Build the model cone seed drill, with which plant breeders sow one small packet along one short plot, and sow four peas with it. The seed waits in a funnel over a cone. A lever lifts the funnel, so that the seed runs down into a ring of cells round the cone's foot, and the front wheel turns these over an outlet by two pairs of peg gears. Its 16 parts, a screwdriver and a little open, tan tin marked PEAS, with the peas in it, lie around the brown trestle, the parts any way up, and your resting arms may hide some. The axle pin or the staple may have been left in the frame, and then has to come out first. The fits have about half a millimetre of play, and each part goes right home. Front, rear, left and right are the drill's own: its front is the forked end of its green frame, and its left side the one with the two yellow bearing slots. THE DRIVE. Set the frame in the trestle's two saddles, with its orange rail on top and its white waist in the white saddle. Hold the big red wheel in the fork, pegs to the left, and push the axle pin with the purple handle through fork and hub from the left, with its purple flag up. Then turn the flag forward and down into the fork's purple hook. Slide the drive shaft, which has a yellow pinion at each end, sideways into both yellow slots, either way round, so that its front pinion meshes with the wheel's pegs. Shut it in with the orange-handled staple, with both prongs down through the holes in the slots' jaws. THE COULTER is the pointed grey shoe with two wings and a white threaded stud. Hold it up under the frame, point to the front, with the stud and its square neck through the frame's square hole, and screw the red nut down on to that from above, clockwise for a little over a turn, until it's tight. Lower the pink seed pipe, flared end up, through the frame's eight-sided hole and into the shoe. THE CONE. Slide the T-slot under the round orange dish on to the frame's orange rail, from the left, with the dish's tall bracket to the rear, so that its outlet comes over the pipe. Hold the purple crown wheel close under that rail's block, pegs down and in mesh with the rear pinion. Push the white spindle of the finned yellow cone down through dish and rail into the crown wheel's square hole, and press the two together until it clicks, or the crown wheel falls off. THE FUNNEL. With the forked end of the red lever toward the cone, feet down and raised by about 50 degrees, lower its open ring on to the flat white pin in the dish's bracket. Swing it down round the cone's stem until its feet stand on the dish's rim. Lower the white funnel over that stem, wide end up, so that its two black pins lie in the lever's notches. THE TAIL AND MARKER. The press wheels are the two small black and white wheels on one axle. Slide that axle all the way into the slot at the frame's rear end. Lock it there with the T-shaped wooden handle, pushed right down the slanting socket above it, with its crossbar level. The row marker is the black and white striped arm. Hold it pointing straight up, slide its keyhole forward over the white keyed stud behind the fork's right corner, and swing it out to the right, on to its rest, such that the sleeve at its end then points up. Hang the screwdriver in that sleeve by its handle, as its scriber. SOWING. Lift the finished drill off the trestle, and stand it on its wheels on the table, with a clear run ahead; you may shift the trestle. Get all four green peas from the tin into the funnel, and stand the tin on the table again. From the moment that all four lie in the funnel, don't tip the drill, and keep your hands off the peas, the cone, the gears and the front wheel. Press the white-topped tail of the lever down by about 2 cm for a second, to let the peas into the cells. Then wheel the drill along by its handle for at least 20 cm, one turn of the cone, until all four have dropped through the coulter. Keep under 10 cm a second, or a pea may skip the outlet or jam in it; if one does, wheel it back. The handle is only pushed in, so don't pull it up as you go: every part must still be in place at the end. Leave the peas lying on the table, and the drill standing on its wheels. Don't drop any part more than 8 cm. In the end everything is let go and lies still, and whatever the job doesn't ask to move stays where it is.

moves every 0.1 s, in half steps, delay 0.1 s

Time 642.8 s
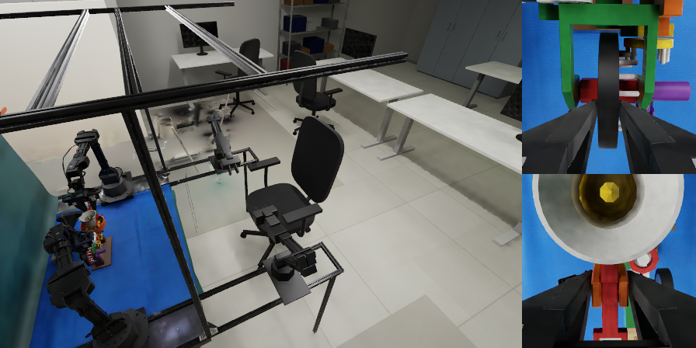C539 R297733458510597477408501461022 L306742412491597521593500538014

R544502552499498497490 L541504559
R547512560 L545512563
R548516562 L547516564
R547514564 L544514565
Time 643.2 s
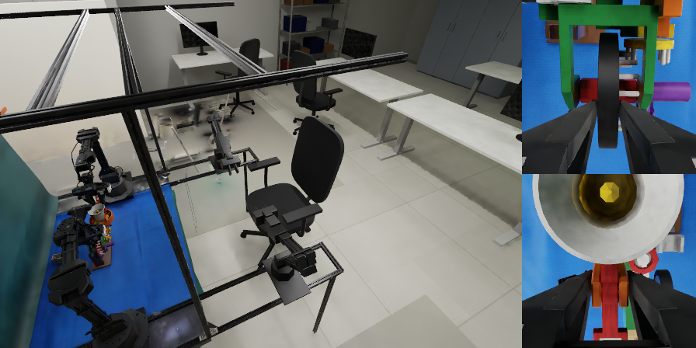C539 R305732468511596476408501461022 L314741421491597522592500538014

R547512564504498502490 L544514563
R545510563 L544512563
R544508565 L544510563
R546508566 L545510563
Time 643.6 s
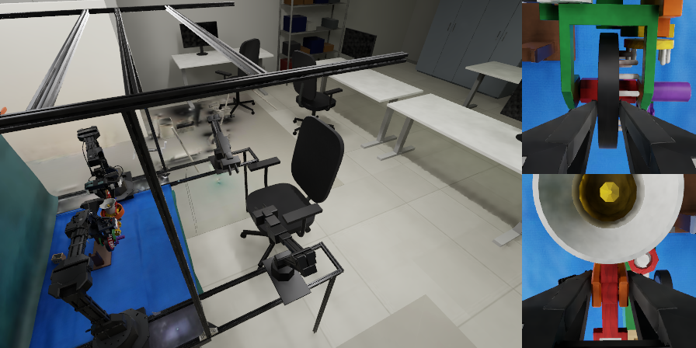C539 R312732477511596476408501461022 L321741430491597522593499538014

R546510566 L544510561
R544512565 L545512559
R544512567 L545510559
R543510564 L544510561
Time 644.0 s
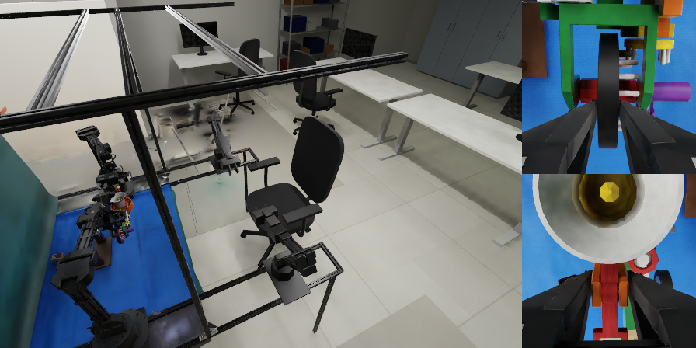C539 R321731489512596476408502461022 L330741442491597523593499538014

R544512565 L544512561
R542518557501496503490 L539518558497500501490
R539522549 L535522556499500502490
R533532538499496502490 L526532548502500501490
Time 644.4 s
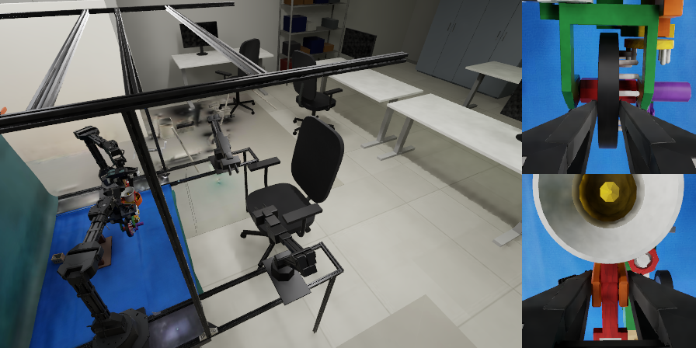C539 R328732499512596477408502461022 L337742452491597523593499538014

R528542529498498499490 L520540542
R522556515 L511552532504500502490
R516566508498498499490 L505560527
R508574502 L499570515
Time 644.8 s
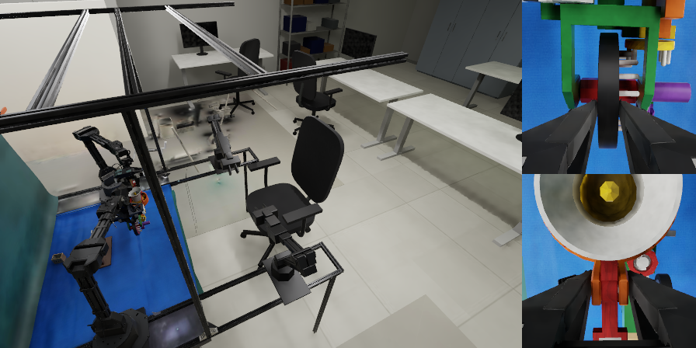C539 R332738503514596476408504461022 L340748456492597523593499538014

R502576496 L496570509
R501564494 L493554506
R498558495501500507490 L494548504
R498558495502500510490 L495542502499498502490
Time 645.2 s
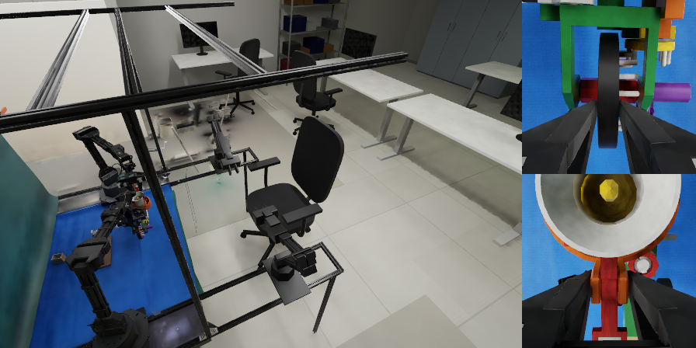C539 R332747503516596475408505461022 L340758457491597524593499538014

R497554496500500509490 L496542500
R497550496501500507490 L496534500
R496544498503498508490 L497528501
R496542498503498508490 L496530498498500499490
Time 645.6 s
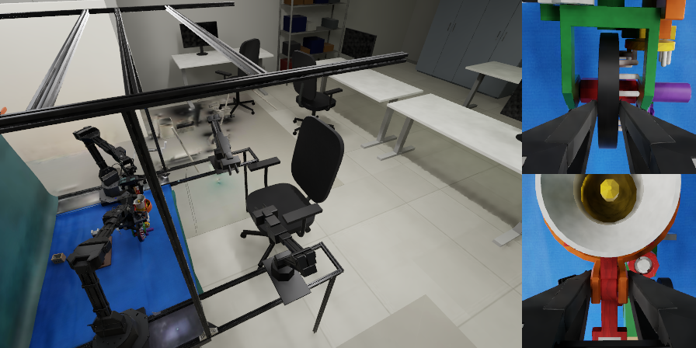C539 R332751503515596475408504461022 L340762457491597523592500538014

R494542499503500508490 L496530498
R494542499503500508490 L496528498
R493540501504500511490 L497526496
R491538500504500511490 L498524495496500500490
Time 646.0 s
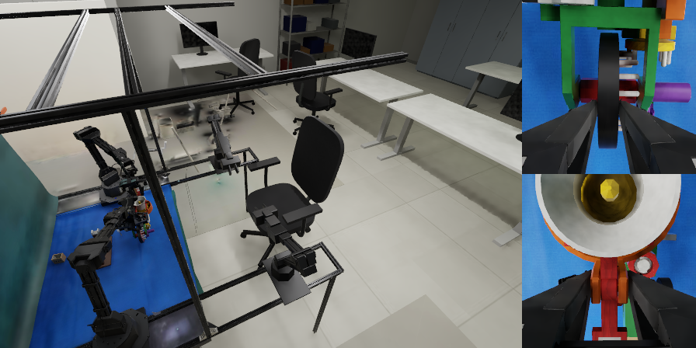C539 R332753503515596475408504461022 L340765457491597523592499538014

R493536501504500511490 L497520496
R492532503505500509490 L499516497
R492528503503500508490 L499514497
R492528503505500509490 L499512497
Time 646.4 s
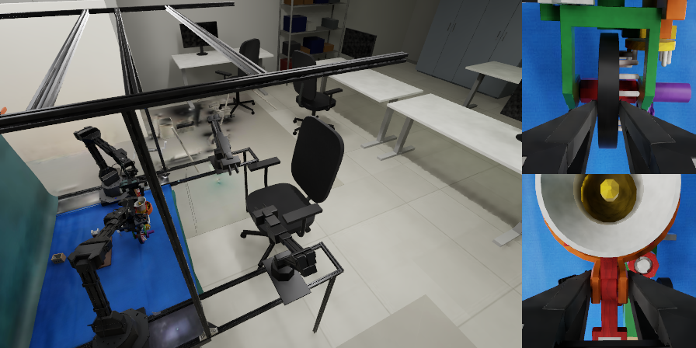C539 R332754503514596475408503461022 L340766457491597522592500538014

R494526504506500507490 L499512497
R494526504506500507490 L499512497
R494522504504500506490 L503508499
R494518504 L502504501
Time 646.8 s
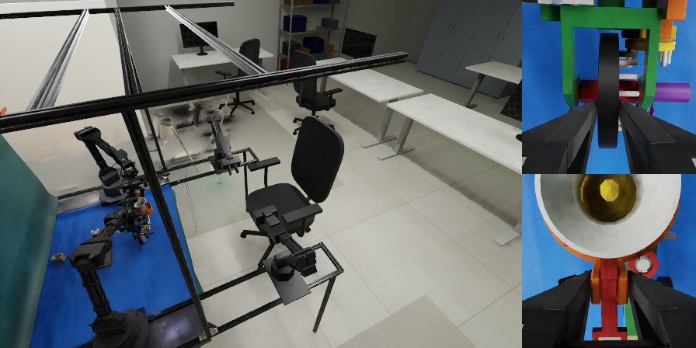C539 R331756503512596476408502461022 L339767457491597521592500538014

R496512503 L503502499
R499504502
hold
hold
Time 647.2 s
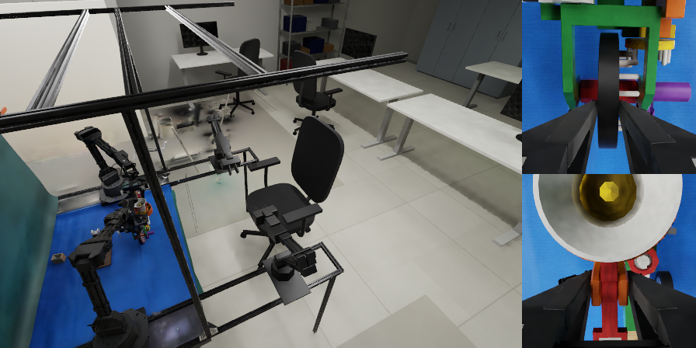C539 R331758503511597477408501461022 L339768456491597521592500538014

hold
R502500501 L502502501
R503502499 L501504503502500501490
R503506499 L501506503
R504508500 L501508503
R503512499 L501512503
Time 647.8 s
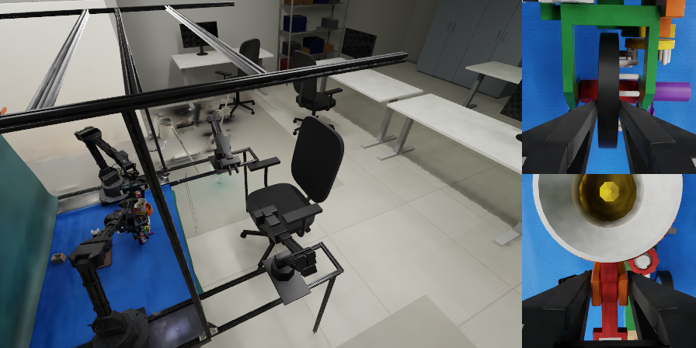C539 R331758503510597477408501461022 L339768456491597522592500538014

R503516499 L501518503
R503512499 L501514503
R503512499 L501512503
R503512499 L501512503
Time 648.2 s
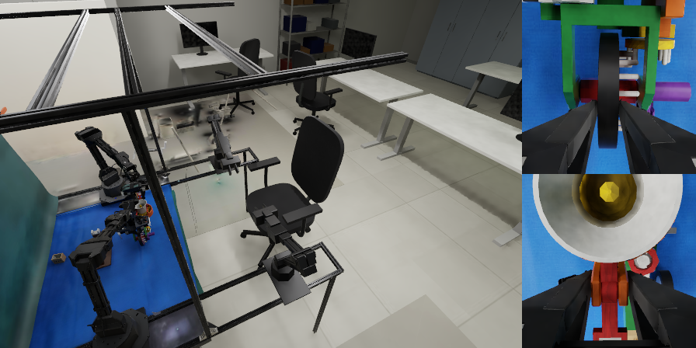C539 R331761503510597477408501461022 L339771456491597522592500538014

R500512500 L502512501
R500510500 L500512500
R500506500 L502508501
R500504500 L502506501
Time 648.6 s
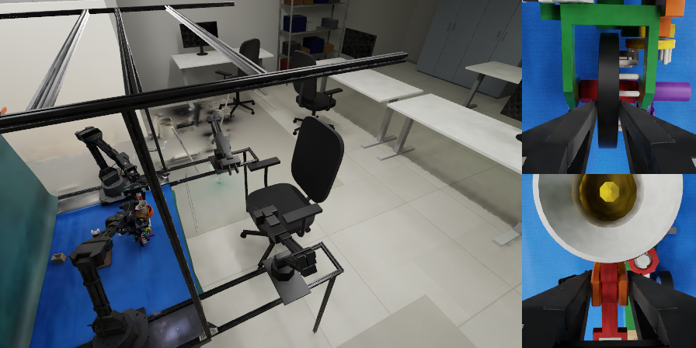C539 R331762503511597477408501461022 L339772456491597522592500538014

L502504501
hold
hold
hold
hold
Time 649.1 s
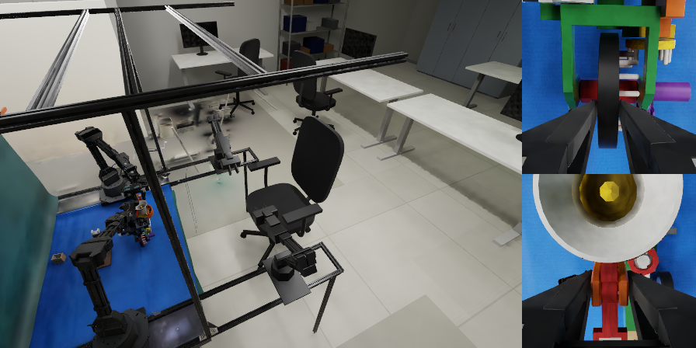C539 R331763503511597477408501461022 L339773456490597522592500538014

hold
hold
R502502501500500500520 L500502500498500499519
R502502501500500500520 L500500500500500500519
R500500500500500500515 L500500500500500500514
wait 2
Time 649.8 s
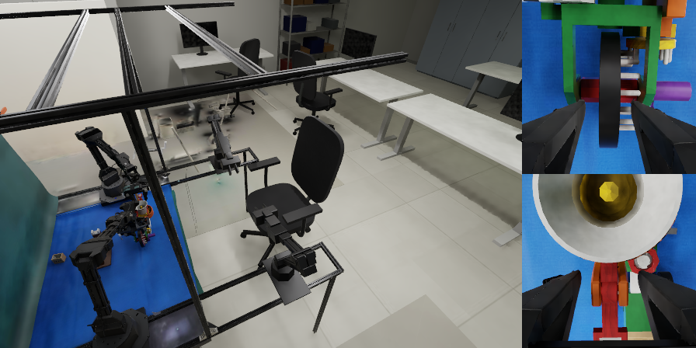C539 R331763503511597477408501461039 L339773456490597522592500538031

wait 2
R492484507502500505500 L504482491496500498500
R483468516503500508500 L506466483494500499500
R493444514500500500500 L506444487500500500500
R508428506495498491500 L504424500509500500500
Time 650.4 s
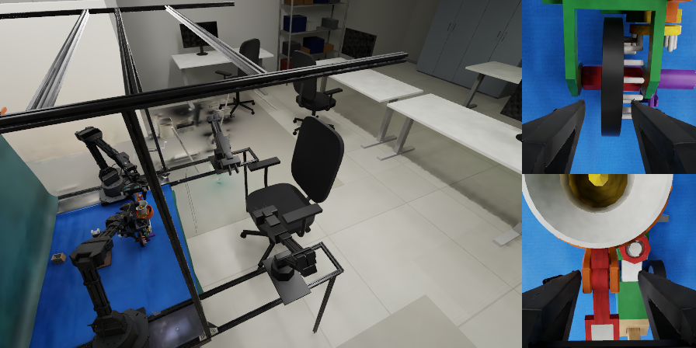C539 R328762505506598479408497461039 L340772454491598517592501539031

R513444500495498491500 L502438505511500501500
R510464498496498494500 L499460506508500502500
R508478497496498494500 L499476506
R507480499496498494500 L499478506
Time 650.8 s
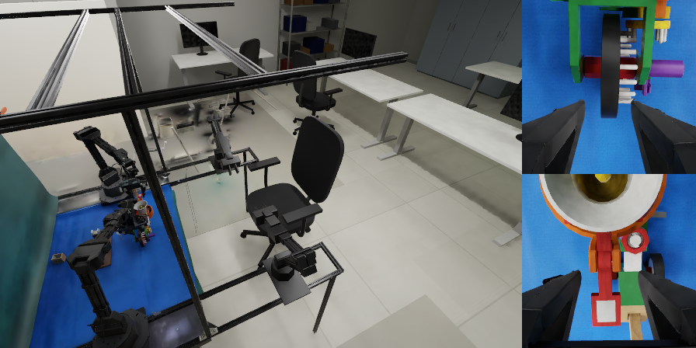C539 R329756506508597478408499461039 L340766453491598520592501539031

R507482499 L499478506
R507484499 L499478506
R505488498 L497482505
R504492497 L498490504
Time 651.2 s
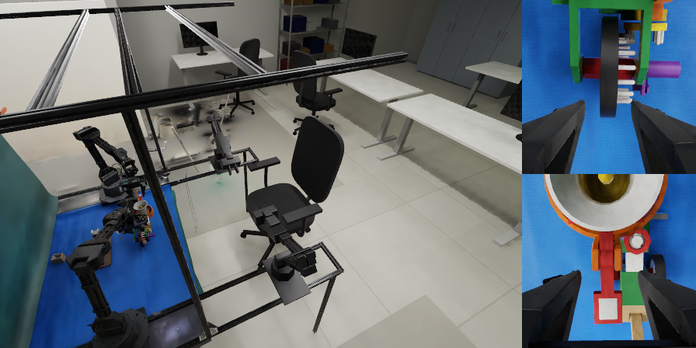C539 R329754506510597477408500461039 L340764454491597521592500539031

R503496499 L499496502
R503496499
hold
hold
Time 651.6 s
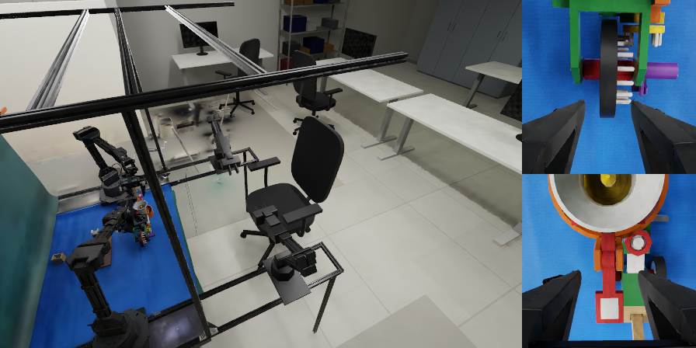C539 R330753506511597477408501461039 L340763454491597522592500539031

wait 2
L489498471491502491500
L481494442483504485500
L474494439483502485500
L472492432486502478500
L481488423487508472500
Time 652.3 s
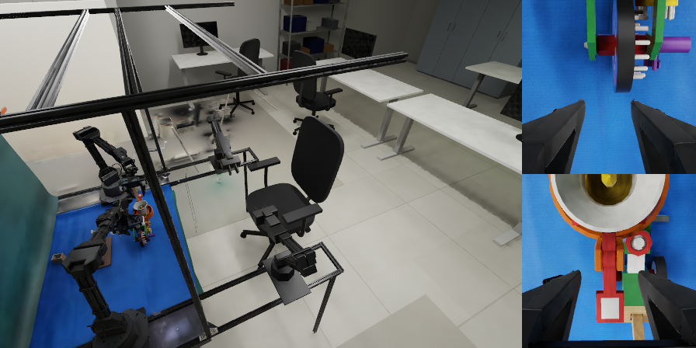C539 R330753506511597477408501461039 L337761446500599515593495535031

L486488431490506473500
R490484475497494505500 L489488435495506473500
R480468453495488511500 L493484435499508469500
R475466444494490513500 L494484442500506471500
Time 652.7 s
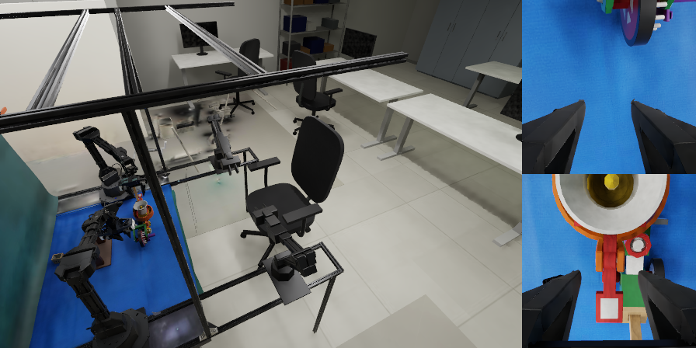C539 R330751504511596476410499457039 L335757437514598512594483530031

R473470436491490515500 L492486446502506472500
R473474430491484518500 L497486450507508472500
R475474426491482518500 L496484452508508473500
R469480421493482519500 L493482455515506474500
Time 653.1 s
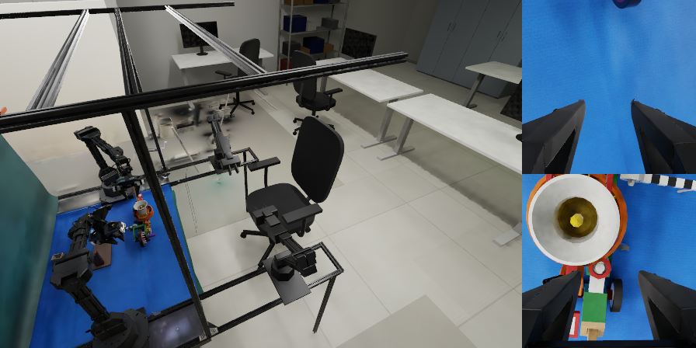C539 R325744492506595470416488446039 L333751428530594516592467523031

R466482422492482521500 L492480456517508473500
R467488429493484519500 L493484463516506476500
R462496431496484522506 L492484465518506480500
R457502427497482525506 L493484468525508481500
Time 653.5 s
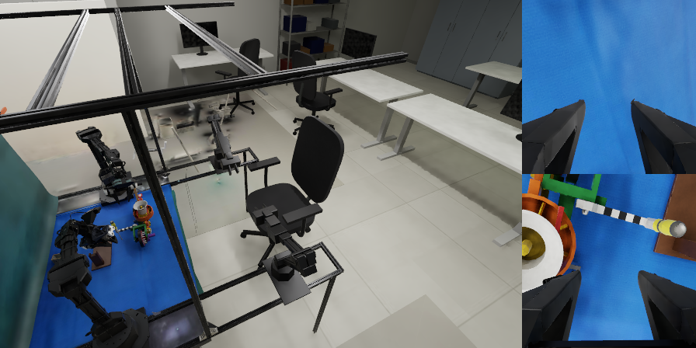C539 R320741481500594466425478438041 L331747422540589524589456514031

R461506437499486522500 L493488472524506482500
R456512437501484522500 L490490475525504485500
R452520438503482526500 L491490478528504487500
R456518444505486522500 L493492481523504489500
